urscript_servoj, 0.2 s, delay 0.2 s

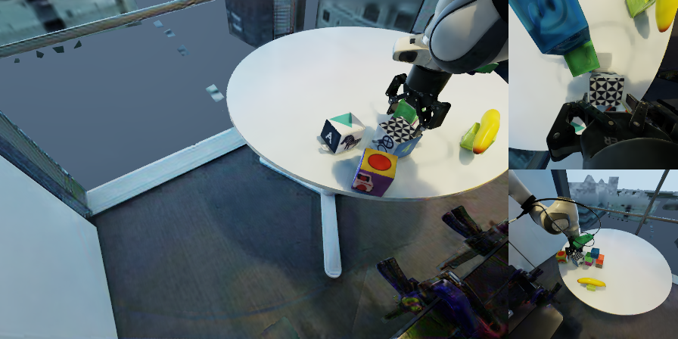R joints -23 23 7 -131 -5 154 -92, 511 -137 96, 0 0 -100, -99 17 0, 88. Camera 275 413 539, 56 -27 -78, -50 -86 -6
servoj([-0.3945, 0.4001, 0.1224, -2.2905, -0.0809, 2.6815, -1.5991])
rq_move(0)

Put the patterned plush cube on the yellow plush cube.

servoj([-0.3887, 0.4289, 0.1155, -2.2843, -0.0893, 2.7031, -1.5918])
